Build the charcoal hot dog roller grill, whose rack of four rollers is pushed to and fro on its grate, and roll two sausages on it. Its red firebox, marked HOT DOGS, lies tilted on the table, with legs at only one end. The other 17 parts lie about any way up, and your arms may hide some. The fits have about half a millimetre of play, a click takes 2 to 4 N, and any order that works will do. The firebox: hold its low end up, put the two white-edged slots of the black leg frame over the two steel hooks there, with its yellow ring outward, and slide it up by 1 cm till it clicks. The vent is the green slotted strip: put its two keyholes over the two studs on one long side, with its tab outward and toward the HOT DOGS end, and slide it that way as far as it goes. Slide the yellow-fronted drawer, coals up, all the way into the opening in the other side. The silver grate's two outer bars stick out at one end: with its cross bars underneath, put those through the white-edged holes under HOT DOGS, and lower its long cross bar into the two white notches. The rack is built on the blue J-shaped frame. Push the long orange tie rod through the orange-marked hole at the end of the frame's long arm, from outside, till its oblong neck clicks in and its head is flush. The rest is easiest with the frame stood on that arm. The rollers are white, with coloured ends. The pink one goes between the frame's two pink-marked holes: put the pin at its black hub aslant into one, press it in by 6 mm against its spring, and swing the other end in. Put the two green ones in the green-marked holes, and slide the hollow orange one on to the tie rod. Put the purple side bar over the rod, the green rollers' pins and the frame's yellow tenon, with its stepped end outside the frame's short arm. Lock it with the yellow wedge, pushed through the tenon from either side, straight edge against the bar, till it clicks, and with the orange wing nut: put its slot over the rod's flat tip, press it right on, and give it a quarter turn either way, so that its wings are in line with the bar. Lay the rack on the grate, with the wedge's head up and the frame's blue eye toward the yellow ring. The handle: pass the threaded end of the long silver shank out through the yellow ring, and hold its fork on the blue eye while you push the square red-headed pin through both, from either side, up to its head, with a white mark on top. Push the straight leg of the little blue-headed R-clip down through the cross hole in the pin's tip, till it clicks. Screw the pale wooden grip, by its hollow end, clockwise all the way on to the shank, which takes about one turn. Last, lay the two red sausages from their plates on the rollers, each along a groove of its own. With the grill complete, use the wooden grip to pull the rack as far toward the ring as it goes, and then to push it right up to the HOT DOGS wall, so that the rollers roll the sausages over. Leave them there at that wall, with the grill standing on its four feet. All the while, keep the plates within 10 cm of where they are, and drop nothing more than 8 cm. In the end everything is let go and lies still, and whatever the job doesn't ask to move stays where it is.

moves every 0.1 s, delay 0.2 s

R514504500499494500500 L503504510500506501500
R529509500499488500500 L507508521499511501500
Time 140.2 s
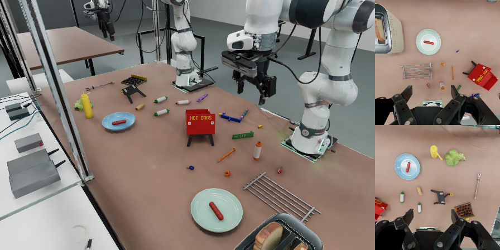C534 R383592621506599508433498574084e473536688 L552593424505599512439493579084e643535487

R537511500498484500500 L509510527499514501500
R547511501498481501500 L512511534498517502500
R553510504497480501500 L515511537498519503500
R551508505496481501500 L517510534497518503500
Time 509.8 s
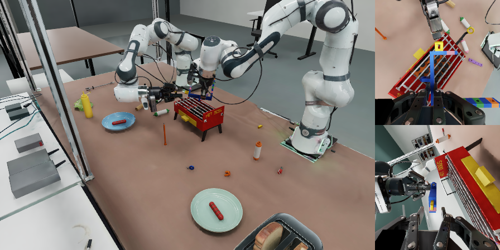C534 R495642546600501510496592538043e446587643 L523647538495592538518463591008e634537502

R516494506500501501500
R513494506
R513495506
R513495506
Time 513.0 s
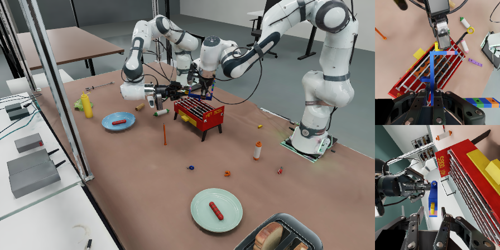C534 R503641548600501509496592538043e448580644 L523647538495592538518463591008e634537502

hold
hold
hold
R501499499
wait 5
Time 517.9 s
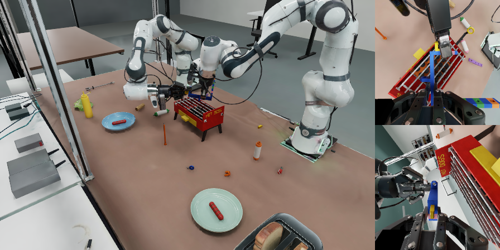C534 R506641548600501508496592539022e449579644 L523647538495592538518463591013e634537502

L502502499
L502502499
L502502499
L502502499
L502502499
L502502499
L502502499
L502502500
L502502500
L502502500
L502502500
L502502500
L501502500
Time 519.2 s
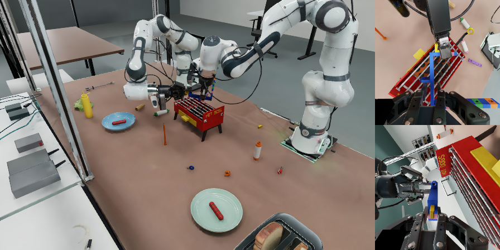C534 R507641548600501509496592538022e449579644 L522647538495592538518463591022e634537502

hold
hold
hold
L500498499
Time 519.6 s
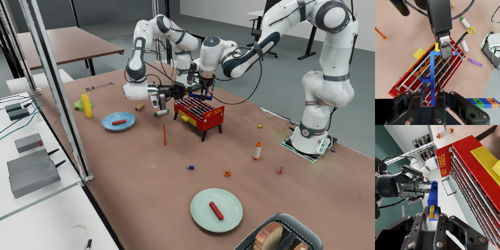C534 R507641548600501509496592538022e449579644 L523647538496592538518463591022e634537502

L500496498
L500491496
L501487495
L501480492
L501473490
L501468489
L502467488
L502471489
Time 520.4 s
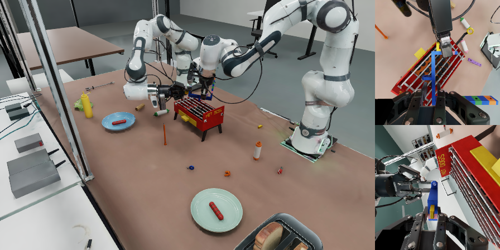C534 R507641548600501509496592538022e449579644 L523645537496592538517463591022e635536502

L502476490
L501483493
L500488495
L500492496
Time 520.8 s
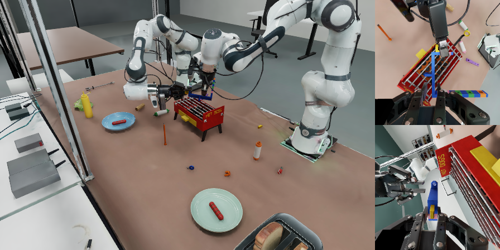C534 R507641548600501509496592538022e449579644 L523638534496592539517463591022e639535502

L500493496
L500493496
L500493496
L500493496
L500493496
L500494497
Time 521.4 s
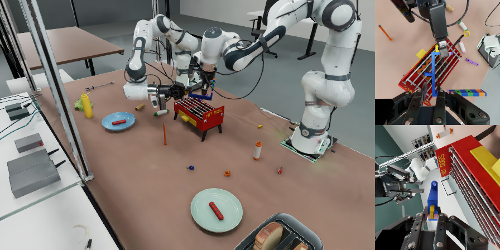C534 R507641548600501509496592538022e449579644 L523637534496592539517463591022e639535502

L500496499
hold
hold
L501502500
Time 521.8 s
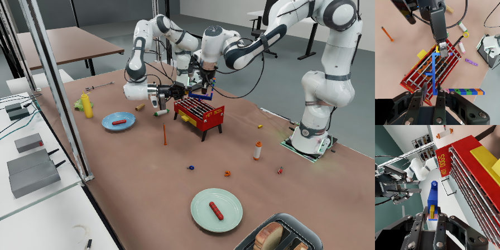C534 R507641548600501509496592538022e449579644 L523635533495592539517463591022e640535502

L501503500
L500503500
L500503500
L500503500
L500503500
L500503500
L500503500
L500503499
L500503499
L500502499
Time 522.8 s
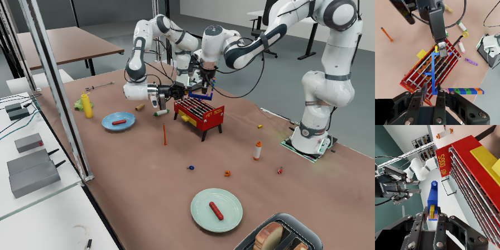C534 R506641548600501509496592538022e449579644 L523635533495592538518463591022e640535502

L500502500
L500502500
L500502500
R498499499507500505490 L488497496507498496500
R495498499513499510490 L477492491513496492500
R492496498518499515490 L465486485520495489500
R491496499519498519490 L454482482525494488500
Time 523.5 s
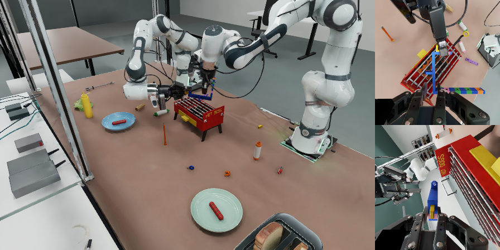C534 R506640548600501508496591542022e449579644 L524635532497592539517462591022e639536501

R491498500520498522490 L449485478527495490500
R492499501520498523490 L448489477528496491500
R491499501519500523490 L451502478526496493500
R490500500518501522490 L455512479525497494500
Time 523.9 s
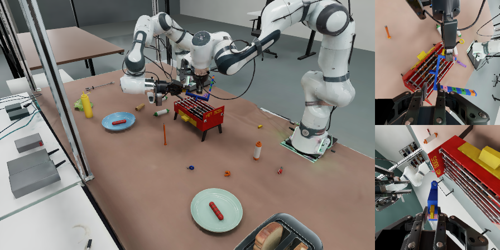C534 R503637546599512509485579559022e451574645 L516631525504583556507444583022e627540495

R491503500513501518490 L464513486519498497500
R491504500512502517490 L470519490517498498500
R490505499512502516490 L474523492515497499500
R489505498512503517490 L476526491515497500500
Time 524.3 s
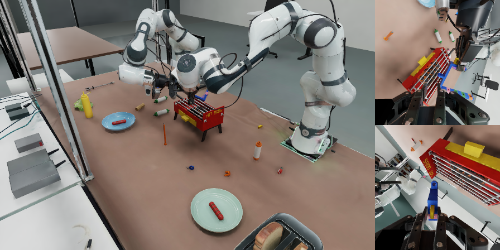C534 R501633546596526511474564572022e456569646 L506637517507571570501429571022e613549485

R489503496512504517490 L478531489515496500500
R489501496512504518490 L478533487515496500500
R488500496512505518490 L479535486515496500500
R487499496511505518490 L479536486515495501500
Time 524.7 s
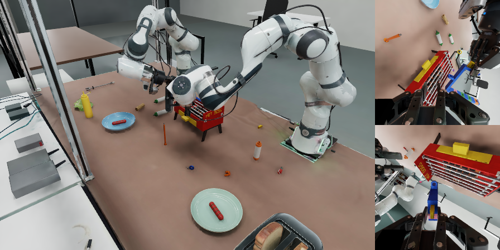C534 R498631546593534512471551581022e458566647 L502647513507563577498423564022e605556479

R487498495511506518490 L480536486515495501500
R486498495511506518490 L481534486515494501500
R485496495511508519490 L482534486514494501500
R484494494512509519490 L483534486514493502500
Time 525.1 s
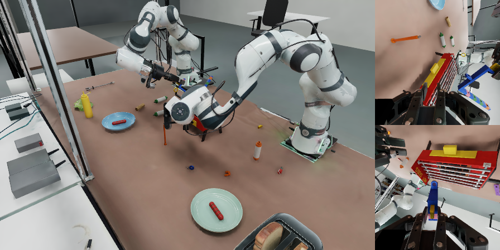C534 R495627545589544512470536588022e461563648 L500661509506555583495417556022e599566473

R486496495510508517490 L485527489513494502500
R484493495510510518490 L486525490512494502500
R482491494511512520490 L486524490512494502500
R479493492512515521490 L487519491511494502500
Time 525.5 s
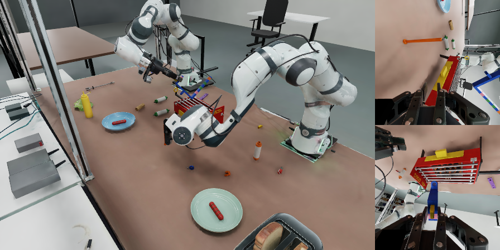C534 R492622544584554510475522594022e464559650 L499674504503548588493413548022e595576468

R478494491513516522490 L487515492510494502500
R476503490512517521490 L488506495508495502500
R475512489512518521490 L488498498507496503500
R473520487511519520490 L488491500506497503500
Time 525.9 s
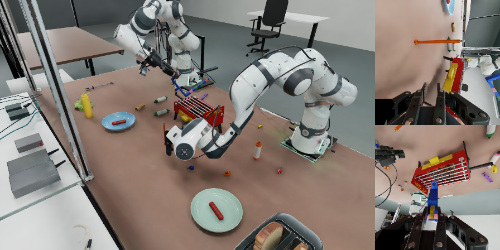C534 R488618543576565507487505599022e467556652 L499683502500543590491410543022e593583464

R473525487510520520490 L488489501505497503500
R472525487509520519490 L488489501505497502500
R471524489509521519490 L489490501505497502500
R470522491508521519490 L490490501505497502500
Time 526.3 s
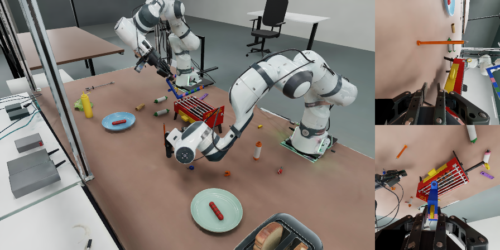C534 R482620539566575501507492599022e470554652 L498684501499542591491410542022e592585463

R469519492507521520490 L490491501505497502500
R469516493506522519490 L490491501505497502500
R469514493506522519490 L490491501505497502500
R469511493504522519490 L490491501505497502500
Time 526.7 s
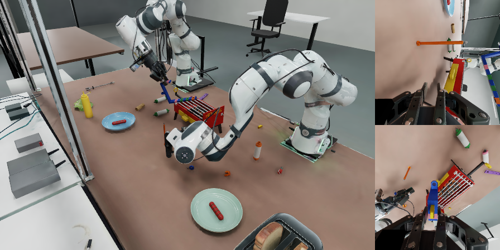C534 R474625535554584495531486594022e472553652 L498684501499542591491410542022e592585463

R468510493504522518490 L490491501505497502500
R468507493502522518490 L491492501505497502500
R468505493501522517490 L494495500504498501500
R470503494500520516490 L497498500
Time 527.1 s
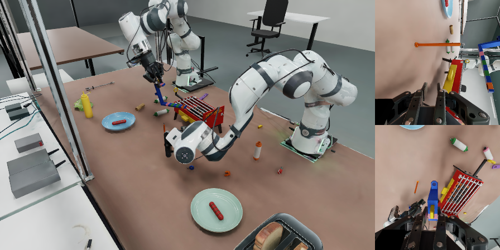C534 R467627532540591489554486583022e474551654 L497683501498540592491409540022e592585463

R473502495500519515490 L498499500
R477503496499515513490 L498499500
R480505497499512512490 L498499501
R485509499499508510490 L498499501
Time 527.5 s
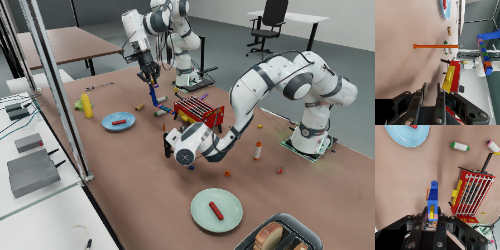C534 R459627529527595483573492568022e476550655 L496682501497538592492408538022e592586462

R488512500499505508490 L498499501
R491514501499502508490
R492511501499501507490
R494511502500500507490
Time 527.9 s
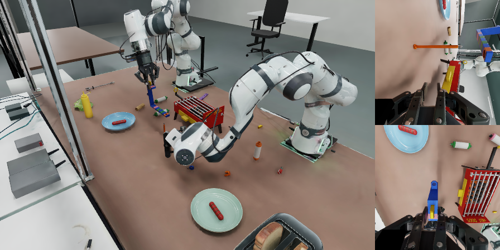C534 R456628528521596480579495561022e477549655 L496682501497538592492408538022e592586462

R495510502500499507490
R495511501499498507490
R495510501499498507490
R495508501499498506490
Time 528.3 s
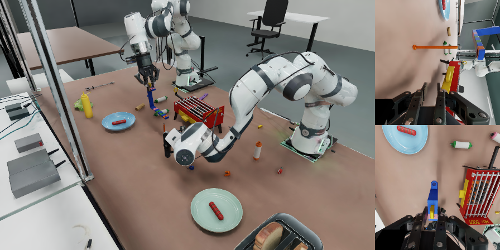C534 R456631528521596480580495559022e477549655 L495682501496538593492408537022e592587462

R495505501500498506490
R495503500499498506490
R495503500499498506490
R495503500499498506490
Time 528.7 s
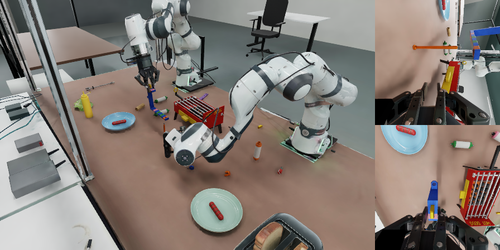C534 R456632528520596479581495559022e478549655 L495682501496537593492407537022e592587462

R495503500499498506490
R495503500499498506490
R495503500499498506490
R496502501500498506490
R498501502500498504490
R499500502
R499499502
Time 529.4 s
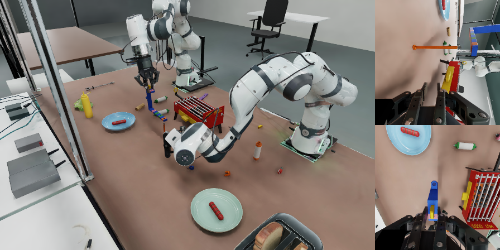C534 R455633528517596479580499560022e478549655 L495682501496537593492407537022e592587462

R498499502
R498499501
hold
hold
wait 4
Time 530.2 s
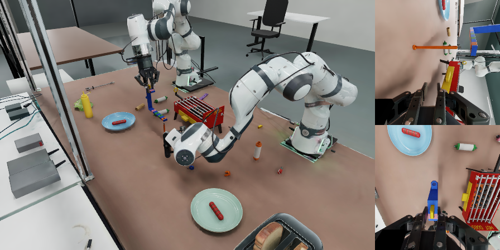C534 R455633528516596479580500560022e478549656 L495682501496537593492407537022e592587462

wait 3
R499503500
R499506499500498500490
R498508499500497500490
R497509498500495500490
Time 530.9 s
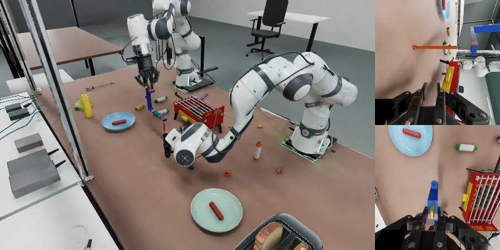C534 R454633528515597479580500561022e478549656 L495682501496537593492407537022e592587462

R496510497499495500490
R495511495499495500490
R496510495499496500490
R497509495500497499490
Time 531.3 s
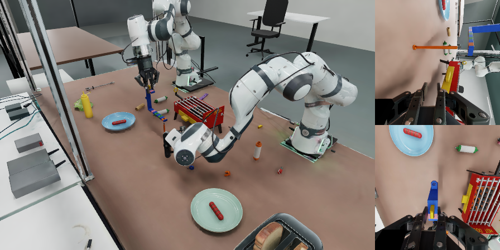C534 R454634529515597480578501563022e478549656 L495682501496537593492407537022e592587462

R497507494
R497506494
R497506494
R497506494
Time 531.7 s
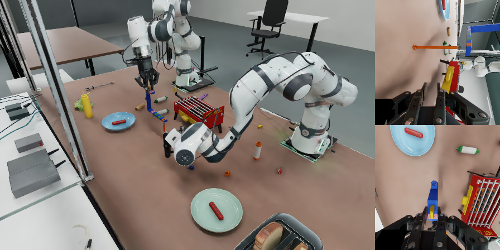C534 R454635529515597480577501564022e478549656 L495682501496537593492407537022e592587462

R497506494
R497506494
R497505493
R498503493
R499500493
R501498494
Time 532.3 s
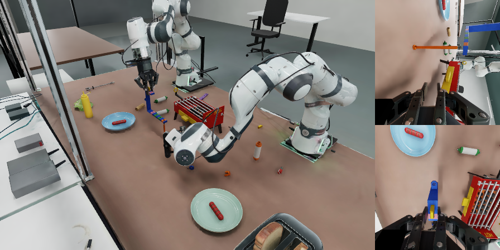C534 R453637529516597481576501565022e478549655 L495682501496537593492407537022e592587462

R502497494
R502497495
R502497495
R502497495
R502497495
R502497495
R502497495
R502498495
R503498496
R503499497
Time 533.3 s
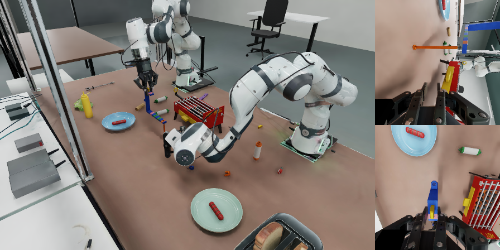C534 R452637528515597480576501565022e478550654 L495682501496537593492407537022e592587462

R503499499
R503499499
R503499500
R502499499500498499490
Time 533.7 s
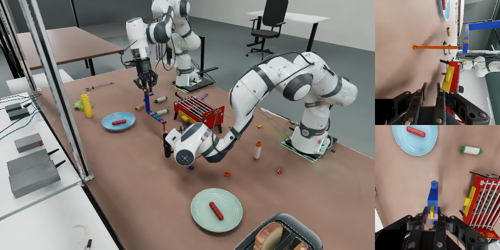C534 R452637527515597480576501565022e477550654 L495682501496537593492407537022e592587462

R501499498500496499490
R501499498500497499490
R502499498
R502499499
R503499500
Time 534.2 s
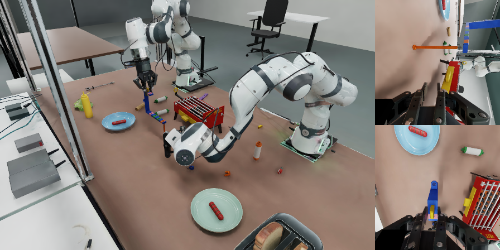C534 R452637527515597480574502567022e477551654 L495682501496537593492407537022e592587462

R503499500
R503499500
R503499501
R503499501
R503499501
R504499501
R504499501
R503499500
R502499500
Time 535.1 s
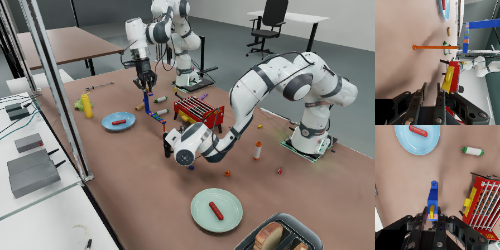C534 R452637527516597480574502567022e477551653 L495682501496537593492407537022e592587462

R502499500
R502499500
R502500500
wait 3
R501500499500498499490
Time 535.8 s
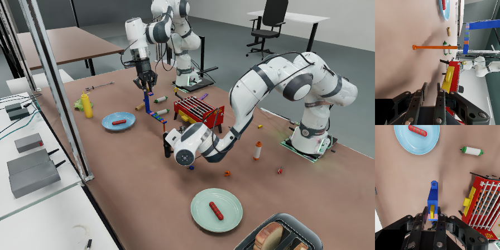C534 R452637527516597480574501567022e477551653 L495682501496537593492407537022e592587462

R500499499
hold
hold
hold
hold
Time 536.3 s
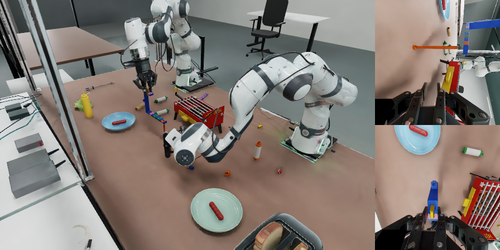C534 R452637527517597481573501568022e476551653 L495682501496537593491407537022e592587462

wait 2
R501502499
R501504499
R500504499
R500503499
